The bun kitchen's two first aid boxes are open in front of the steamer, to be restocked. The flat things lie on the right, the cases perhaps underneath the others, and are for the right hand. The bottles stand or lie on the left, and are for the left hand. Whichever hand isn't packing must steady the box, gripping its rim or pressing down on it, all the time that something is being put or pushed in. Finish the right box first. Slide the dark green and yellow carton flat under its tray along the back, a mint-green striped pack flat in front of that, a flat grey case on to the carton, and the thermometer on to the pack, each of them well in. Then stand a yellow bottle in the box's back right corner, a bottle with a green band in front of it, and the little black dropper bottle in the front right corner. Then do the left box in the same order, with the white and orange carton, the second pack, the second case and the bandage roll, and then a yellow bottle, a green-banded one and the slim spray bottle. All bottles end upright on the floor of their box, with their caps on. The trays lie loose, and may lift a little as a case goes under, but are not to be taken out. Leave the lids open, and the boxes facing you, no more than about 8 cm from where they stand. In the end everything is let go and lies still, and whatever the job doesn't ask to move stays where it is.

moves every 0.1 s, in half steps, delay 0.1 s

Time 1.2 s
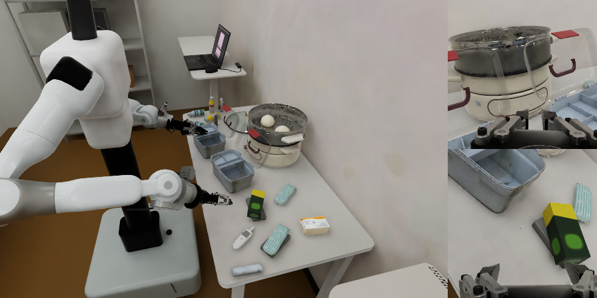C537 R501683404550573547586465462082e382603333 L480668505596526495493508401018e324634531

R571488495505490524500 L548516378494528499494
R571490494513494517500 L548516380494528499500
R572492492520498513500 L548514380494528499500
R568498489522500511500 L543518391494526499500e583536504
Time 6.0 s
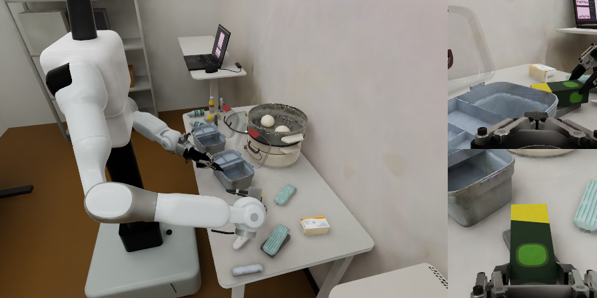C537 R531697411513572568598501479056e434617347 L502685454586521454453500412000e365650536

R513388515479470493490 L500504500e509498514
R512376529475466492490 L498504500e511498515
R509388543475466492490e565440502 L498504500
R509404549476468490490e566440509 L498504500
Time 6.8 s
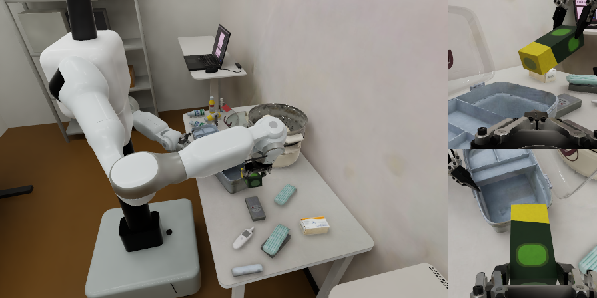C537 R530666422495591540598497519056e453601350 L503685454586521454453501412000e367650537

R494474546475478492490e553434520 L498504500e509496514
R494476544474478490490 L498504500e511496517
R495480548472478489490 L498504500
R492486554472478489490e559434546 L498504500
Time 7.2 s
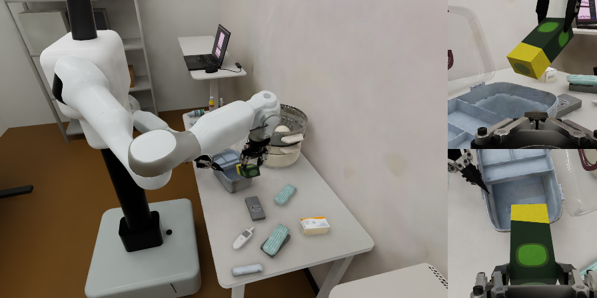C537 R527664431495597522594497534056e463591355 L503685454586521454453501412000e367650538

R494488546474480490490 L498504500
R497488538476482488490 L498504500
R499490531483488492490 L498504502
R497492524489490495490 L498504500
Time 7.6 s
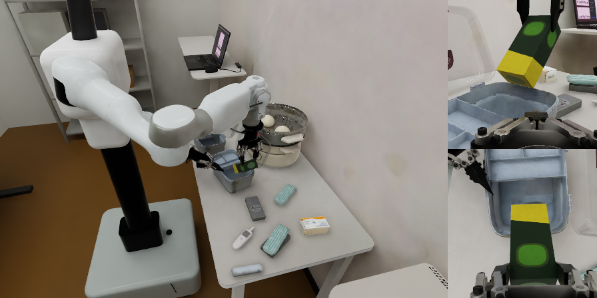C537 R526663438499600505589499545056e472583363 L503685454586521454453501412000e367650539

R502492511495496497490e513470513 L498504500
R503492505e505478503 L498504500
R506492499 L498504500
R504494499 L498504500
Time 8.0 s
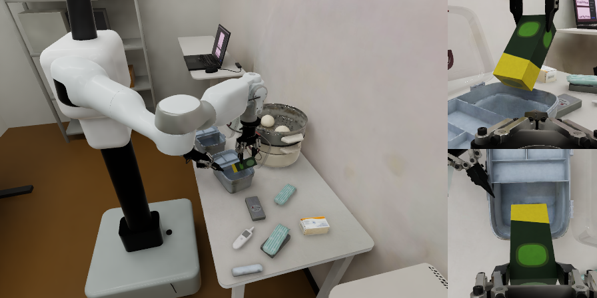C537 R525663441500600500587500549056e475578367 L503685454586521454453501412000e368650539

R502494500 L498504500
R504494501 L498504500
R502494500 L498504500
L498504500
L498504500
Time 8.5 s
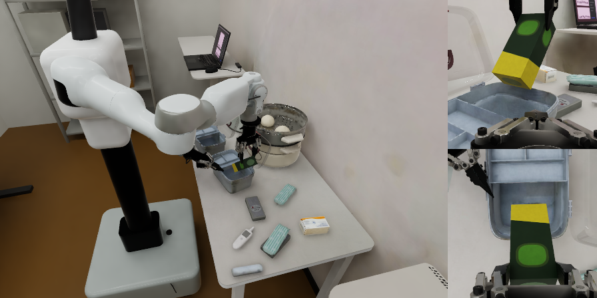C537 R525662441501600500587499548056e475577367 L503685454586521454453501412000e368650539

L498504500
L498504500
L498504500
L498504500
R499510504 L498504500
R496520509 L498504500
R492538517496500499490 L498504500
R489548522e517486526 L498504500
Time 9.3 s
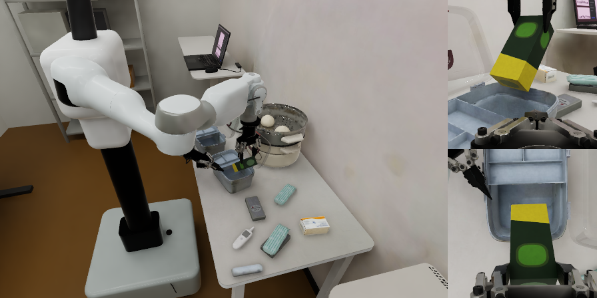C537 R525664442501600500588499548056e476578367 L503685454586521454453501412000e368650539

R486554526e516484528 L498504500
R492550519 L498504500
R491550523 L498504500
R486554528503500503490 L498504500e508496512
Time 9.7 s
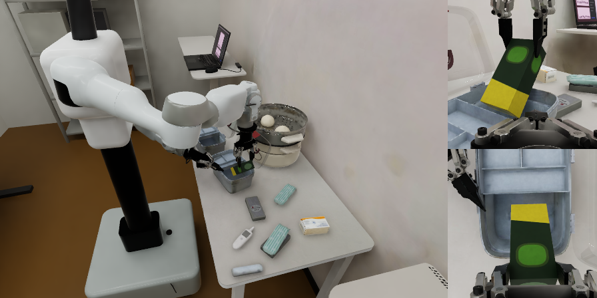C537 R523674447502600499588499548056e478577372 L503685454586521454453501412000e368650539

R486554528509500506490e503514513 L498504502e509496514
R486552526512500509490e503512507 L498504500
R490544516514500509490 L498504500
R492540517518502510490 L498504500
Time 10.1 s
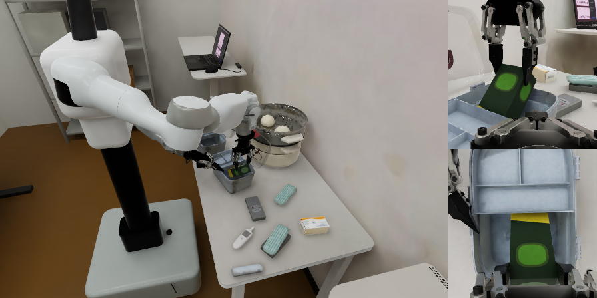C537 R521683454498600507588499548056e478581374 L503685454586521454453501412000e369649540

R493534511518502512490 L498504500
R494530509518502512490 L498504500
R498524508518502510490 L498504500
R497524505516502510490 L498504500
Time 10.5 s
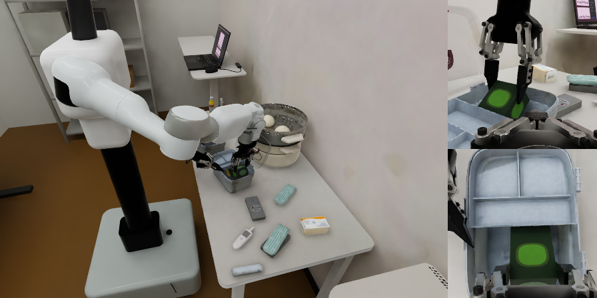C537 R519689457490597520588499548056e476586372 L503685454586521454453501412000e369649540

R497520505516504510490 L498504500
R497518505517502508490 L498504500
R499518504517502508490 L498504500
R499518506517502508490 L498504500
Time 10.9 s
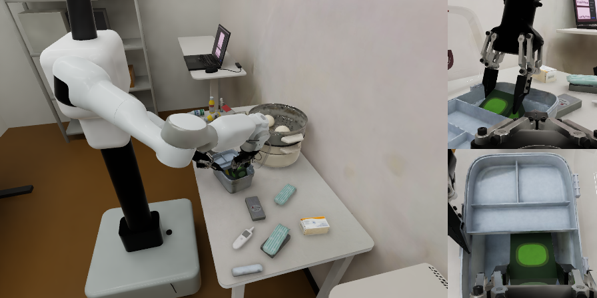C537 R518692459484593532588498548056e474590370 L503685454586521454453501412000e369649540

R499518506515502505490 L498504500
R496518507513502505490 L498504500e508496512
R495520511512502501490 L498504500e508496512
R495524513511502496490 L498504500
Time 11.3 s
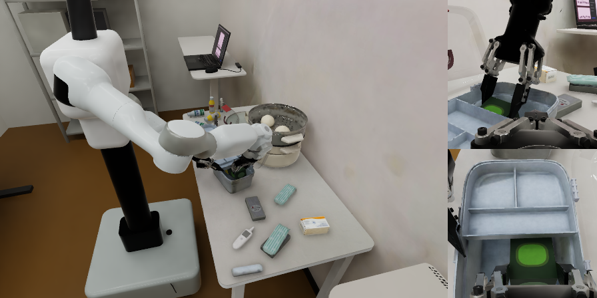C537 R518695461481589542588497547056e473593369 L503685454587521454453500412000e369649541

R491522514508500494490 L498504500
R488520516504500491490 L498504500
R486518517500498490490 L498504502
R484516515500498492490 L498504500
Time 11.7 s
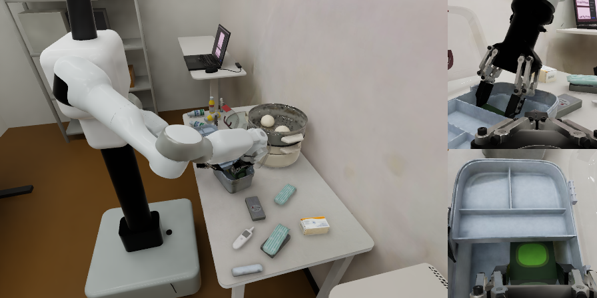C537 R518698464488587547588488545056e470596367 L503685454587521454453501412000e370649541

R483512519500498492490 L498504500
R486510515500498492490 L496504499
R489508512501498496514 L496504499
R490506510 L497504497
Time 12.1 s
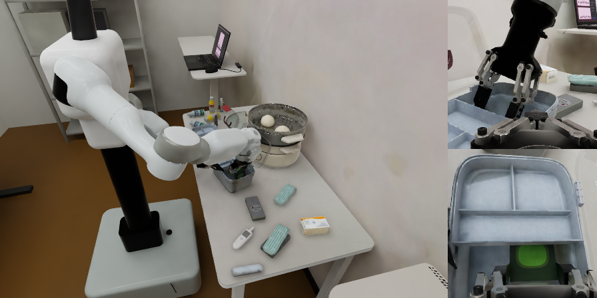C537 R518699466493588546588484546056e470596366 L503685455587521455453501412000e370649541

R492504506 L497504497
R495504503500500500494 L497504497
R496504501500500500491 L497504497
R494504501500498502493 L497504497
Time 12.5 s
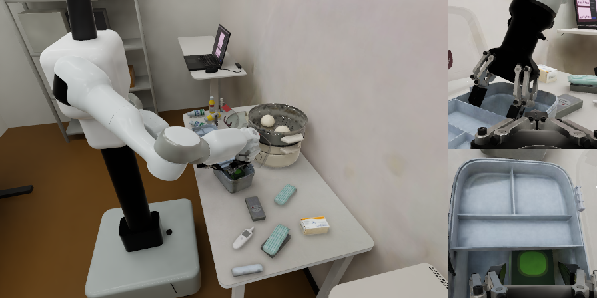C537 R517700467493588547587483546064e470596366 L503685455587521455453501411000e370649541

R496504499 L497504497
L497504497
L497504497
L497504497
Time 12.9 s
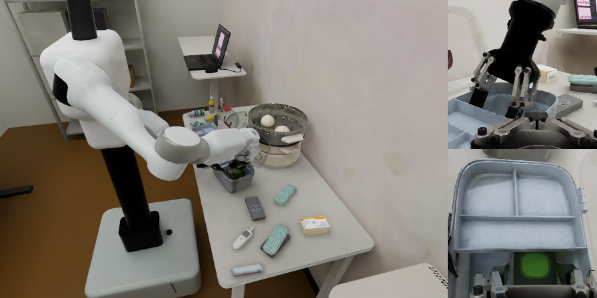C537 R516700467492588547587483546059e470596366 L503685455587521455453501411000e370649541

L497504497
L497504497
L497504497
L497504497
L497504497
R499484496 L497504497
R498468491500502498500 L497504497
R501448488 L497504497
R501436486 L497504497
R505418485 L497504497
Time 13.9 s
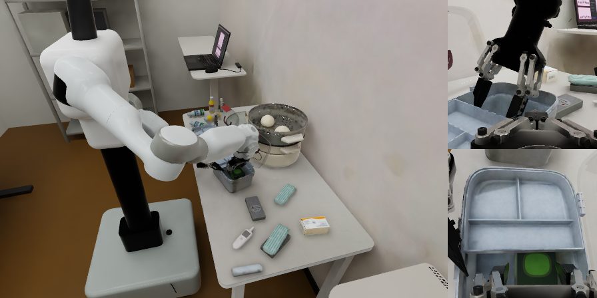C537 R515696466492588546587484546059e469594363 L503685455587521455453501411000e370649541

R510406484 L497504497
R524432440502514500500 L497504497
R534466393503530505500 L497504497
R536494358503540507500e426496420 L497504497
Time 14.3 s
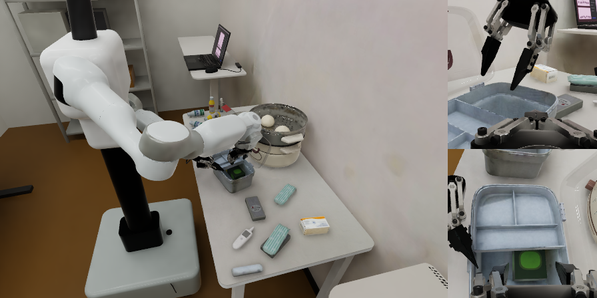C537 R517680458494587548590484540059e465588355 L503685455587521455453501411000e370649541

R534498358503540507500e422498427 L497504497
R528504359504540509506 L497504497
R530506357505542507506 L497504497
R533510354503542507509 L497500497
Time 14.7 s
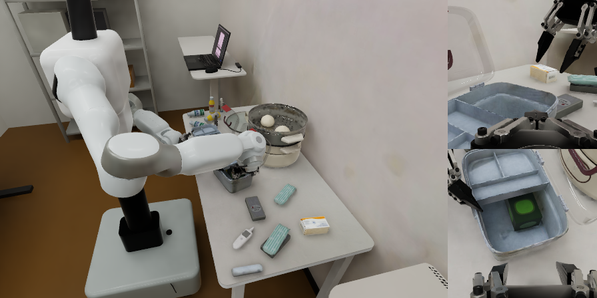C537 R523679432503586552598489514062e451586342 L503685455587521455453501411000e370649541

R531512353503542507505 L495498497
R535514356503542505506 L495498497
R531516355503542505500 L495498497
R530518357503544507500 L497498497
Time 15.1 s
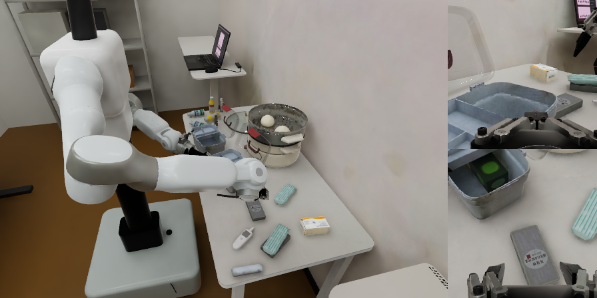C537 R529681408513584552599493488070e442582335 L503685455587521455453501412000e370649542

R529518355503544507500e465498482 L497498497
R526518365501540504500e472502488 L497498497
R522520374503536505500 L498498498
R517516399503530505500
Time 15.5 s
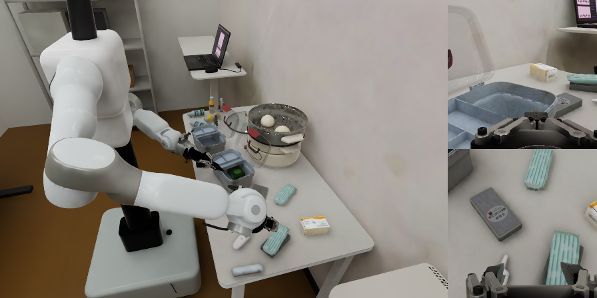C537 R536685379526583549590498457072e435580331 L502685455586521455453501412000e370649542

R517512414501526504500
R511508441500518502500
R509504459500512502500
R504502480
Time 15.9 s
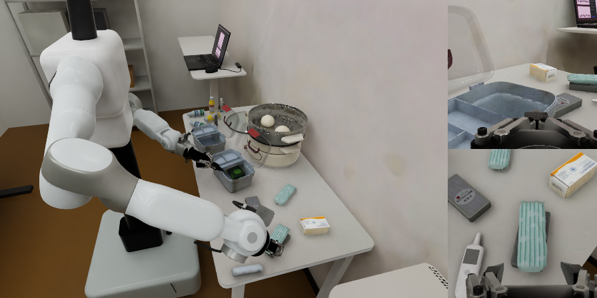C537 R538687364531583546582501443072e434580331 L502685455586521455453501412000e370649542

R504500491
hold
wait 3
R498512508501502496500
R495524513502502492500
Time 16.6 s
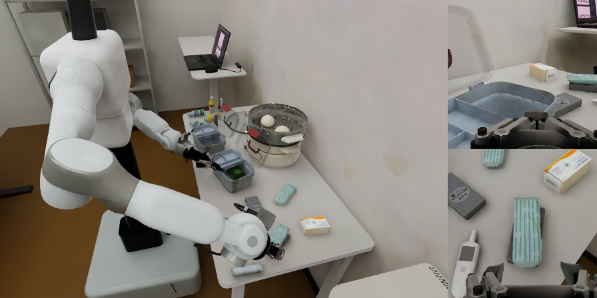C537 R539687362531583545581501442072e434581331 L502685455586522454453501412000e370649542

R493548523499502494500
R503562525499502494500
R507560532
R508556526
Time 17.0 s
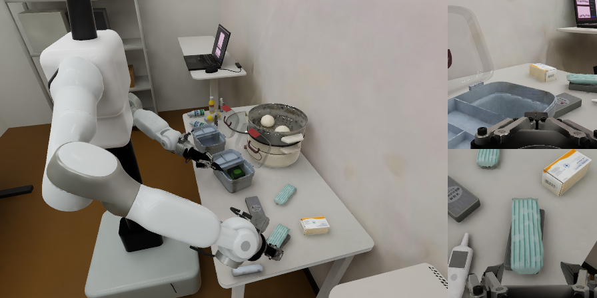C537 R541695367538581545580496440072e434583332 L502685454586522454453501412000e370649542

R509540516
R505528513
R503516505500500502460
R500508500500500502460
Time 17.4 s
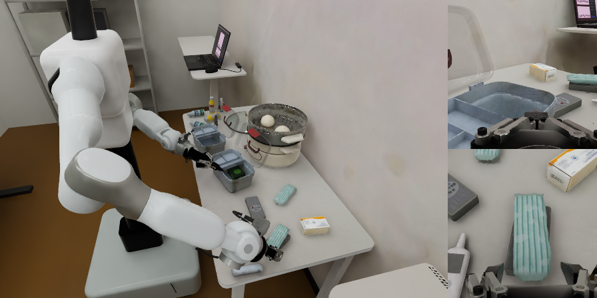C537 R542702370538581545580496440072e438588334 L502685454586522454453501412000e370649542

R498502498498500500462
R498500498498500500481
R498502500500500500487
R498502500500500500487
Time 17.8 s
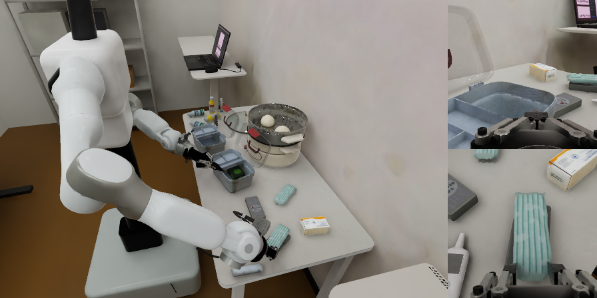C537 R542703370538581545580496440038e438588335 L502685454586522454453501412000e370649542

R498502500500500500487
R500500500
hold
R500484500496494501490 L500502500
R500468500494486501490
R502440509490476500490 L500504500
R503422513485468501490 L502506500
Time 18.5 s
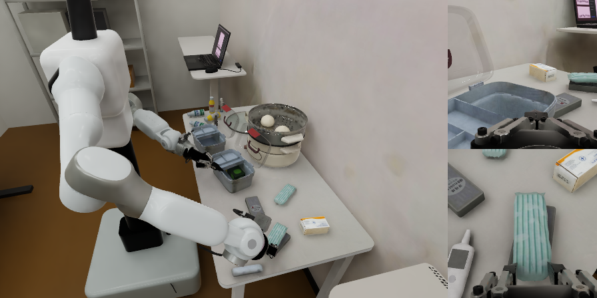C537 R541700370533583544584496446038e438587334 L502685454586521454453501412000e370649542

R502408544484460500490 L502506500
R500406566482454500490 L502506502
R492412599480450498490 L500506502
R489422614480450498490 L500506502
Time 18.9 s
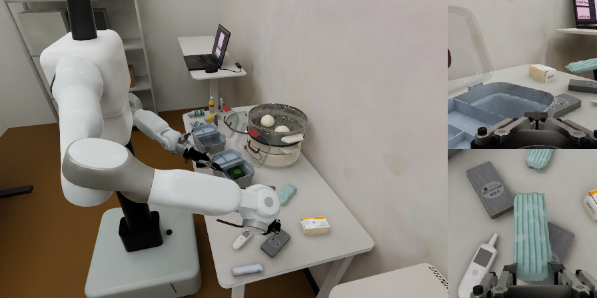C537 R538684377518590539596492474038e441583335 L502685454586521454453500412000e370649542

R481432629480450500490 L500504502
R483438629480452500490 L500504502
R479446637480452500490e563514547 L500504502
R479454637478452499490e573512558 L500504502
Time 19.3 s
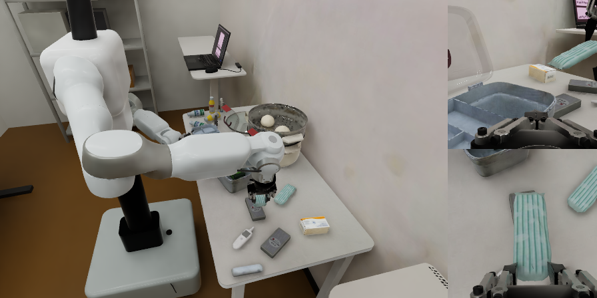C537 R534674396506595529600492505038e448582339 L502685454586521454453500412000e370649542

R478464632478454497490 L500504502
R481470623476458497490 L500504502
R481480600480466498490 L500504502
R486486587484472496490 L500504502
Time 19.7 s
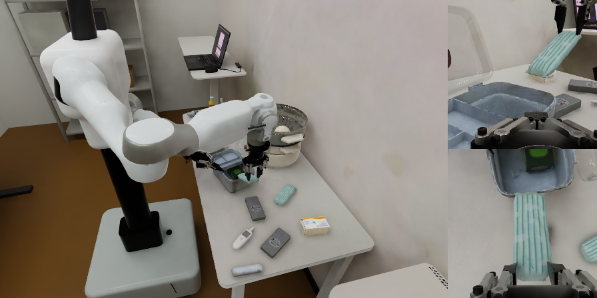C537 R529667421499599510592497539038e463583352 L502685454586521454453500412000e370649542

R491492557486482497490e542464542 L500504502
R492494543490486498490e534456532 L500504502
R500492516495492497490 L500504502
R502492509 L500504502
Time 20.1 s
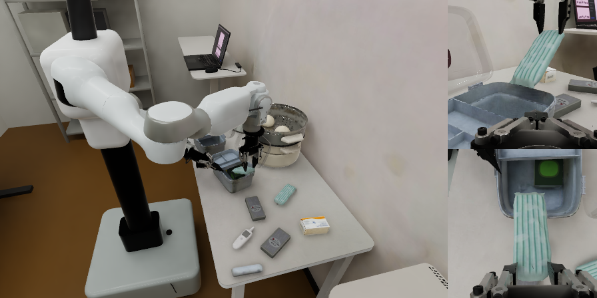C537 R527666431500600501587499550038e471578360 L502685454586521454453500412000e370649542

R502496502 L500504502
L500504502
L500504502
L500504502
L500504502
L500504502
L500504502
L500504502
L500504502
L500504502
L500504502
R495510505 L500504502
R491518512 L500504502
R481534520499498504490 L500504502
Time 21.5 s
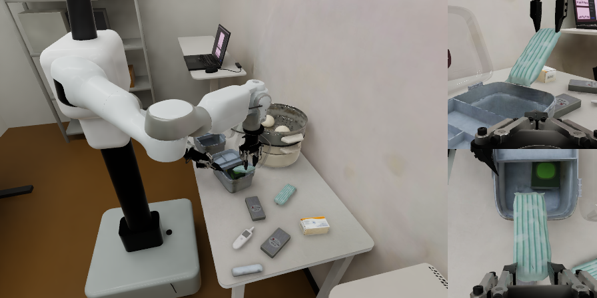C537 R527666433501600502587498550038e472577361 L502685454586521454453500412000e370649542

R477542528499498506490e517488524 L500504502
R475548529499498506490e521484527 L500504502
R480544524497498505490 L500504502
R479544528501500506490 L500504502
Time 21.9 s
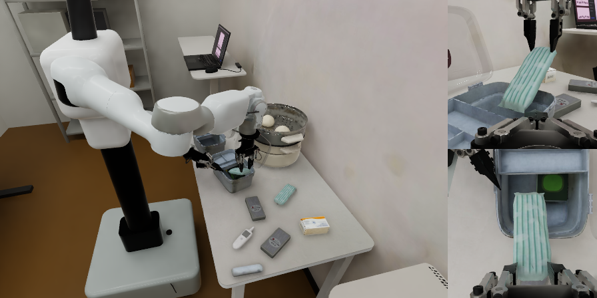C537 R523673437498600502586501551038e474577364 L502685454586521454453500412000e370649542

R476546532502500509490 L500504502
R473546529502500509490e513506525 L500504502
R477544530504500509490e513502525 L500504502
R481540522504500511490 L500504502
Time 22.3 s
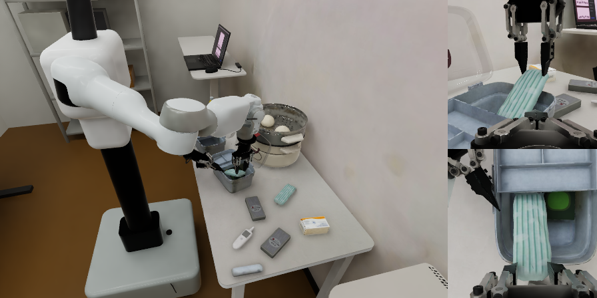C537 R518682444492600504586505550038e476580369 L502685454586521454453500412000e370649542

R483538523506502512490 L500504502
R481540522508502512490 L500504502
R478540524508502512490 L500504502
R481538522507504514490e506512520 L500504502
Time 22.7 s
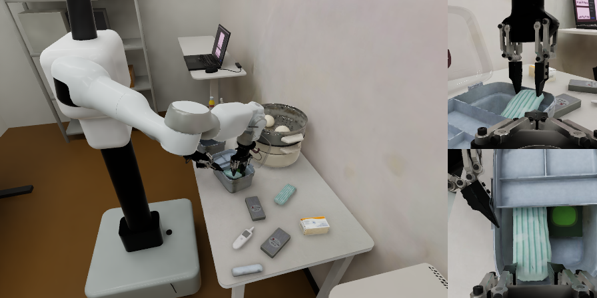C537 R515689449484598509586510550038e478583373 L502685454586521454453500412000e370649542

R483532521509504514490e508510520 L500504502
R491528512508504512490 L500504502
R489526512508504512490 L500504502
R489524512508504512490 L500504502
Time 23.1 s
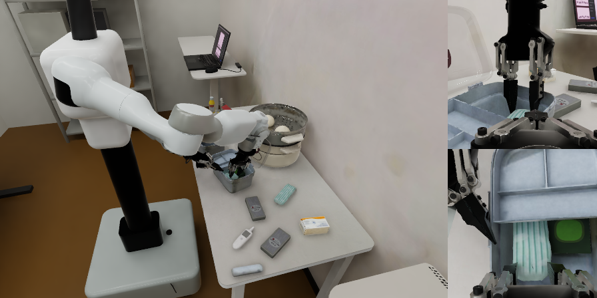C537 R512695452476596515586514549038e478585376 L502685454586521454453500412000e370649542

R489520514508504512490 L500504502
R491516512508504512490 L500504502
R491516512506504510490e505506515 L500504502e506498508
R493516511506504510490e506502518 L500504502e506498508
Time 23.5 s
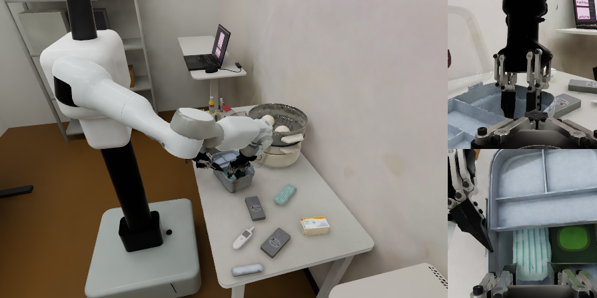C537 R509699455468592522586519547037e478589378 L502685454586521454453500412000e370649542

R494516509504502509490 L500504502
R494514507504504509490 L500504502
R490514508504504509490 L500504502
R492512506504502509490 L500504502
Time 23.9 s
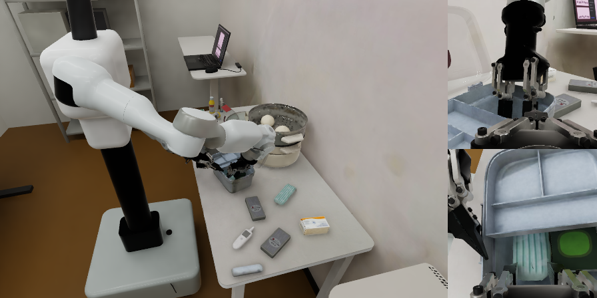C537 R508701457463589526586523545037e479591381 L502685454586521454453501412000e371649542

R494510507505502507490 L500504502
R497508505501502504514 L500504502
R497506503500500502513e506488510 L500504502
R499504504500500500510e506486508 L500504502
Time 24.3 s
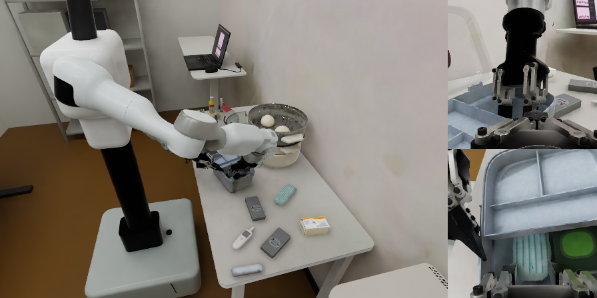C537 R507703458459587529586526545043e479593382 L502685454586521454453501412000e371649542

R502504502 L500504502
L500504502
L499504504
L499504504
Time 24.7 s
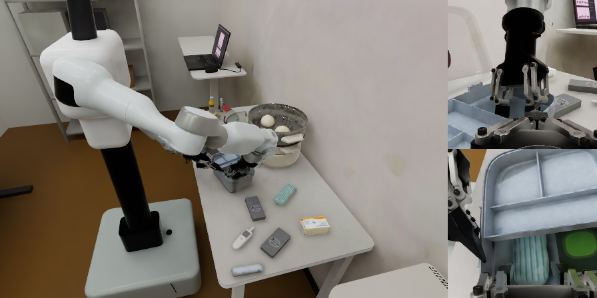C537 R507703458459587529586526545048e480591383 L502685454586521454453501412000e371649542

L500504502
L500504502
L500504502
L500504502
L499504504
L500504502
L500504502
L499504504
R503490497498498502500 L500504502
R506476491495496503500 L500504502
R511462486493494505500 L499504504
R514456483490494506500 L499504504
R516450483491494504500 L500504502
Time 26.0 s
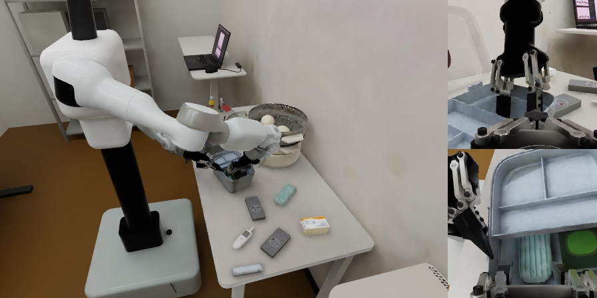C537 R508697456455586524583530546049e481588385 L502685454586521454453501412000e371649542

R518446484494496501500e513450507 L500504502
R520434484499500496500e506438481 L499504504
R521424480502502492500 L499504504
R534440450511510488500 L500504502
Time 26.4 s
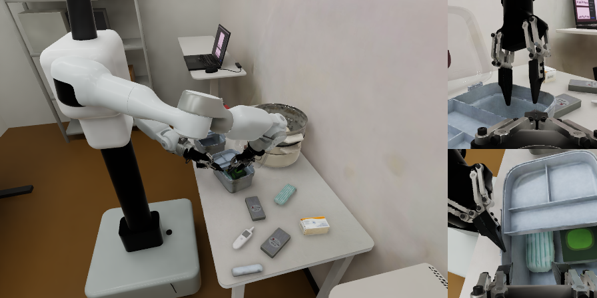C537 R510688453454587520582532547050e483581386 L502685454586521454453501412000e371649542

R549460419518516486500 L500504502
R557488384518522486516 L499504504
R561506376519524488516 L499504504
R555526375519524490525 L498500502
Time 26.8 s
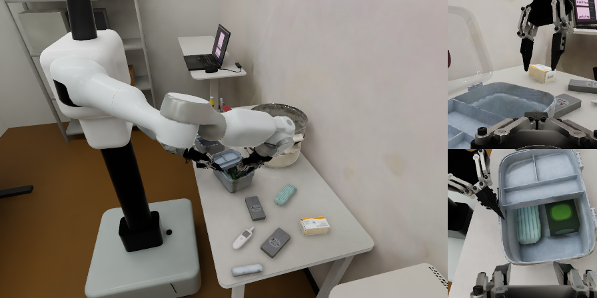C537 R520679441466588533589519542054e477575369 L502685454586521454453501412000e371649542

R557540373516524491517 L498498502
R549546382514520493510
R547546394514520493500
R536540414512518494500
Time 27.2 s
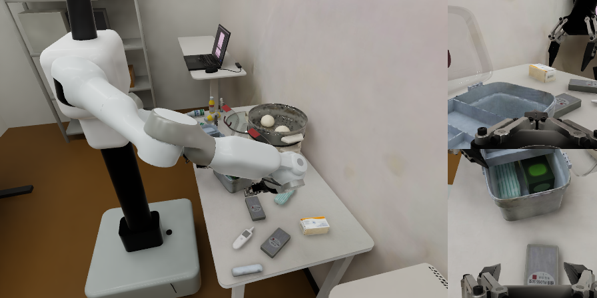C537 R532686416479584551595505530079e469580358 L502685454586521454453501412000e371649542

R529536425509514496500
R522526450507508497500
R514520464502506500500
R505510487
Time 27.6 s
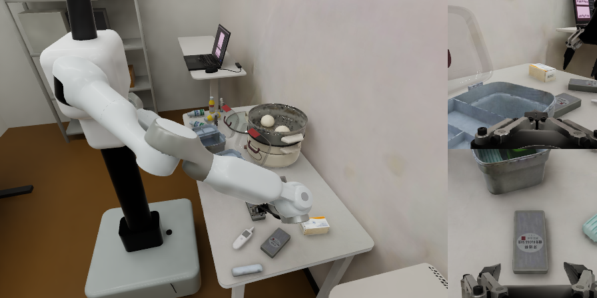C537 R538692403486581557597501523079e468586358 L502685454586521454453501412000e371649543

R500504498
hold
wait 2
R494514509
R493528515
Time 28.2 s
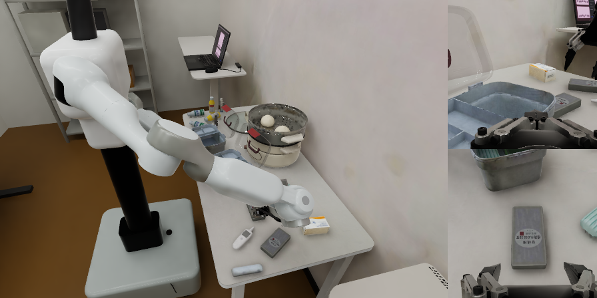C537 R539693402487581557598501522079e468587359 L502685454586521454453501412000e370649543

R486548526500500500500
R486560534
R481560531
R485554529
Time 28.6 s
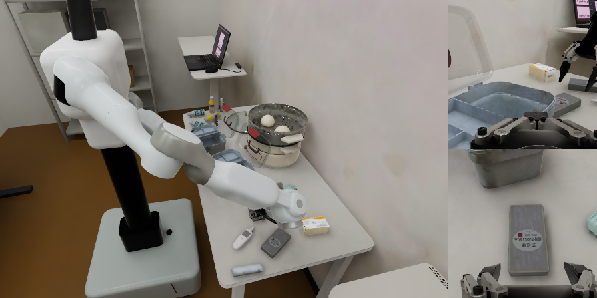C537 R538700406488581558598500520079e469591361 L502685454586521454453501412000e370649543

R492538517
R493528511
R497514503500502502464
R496506499500502502464
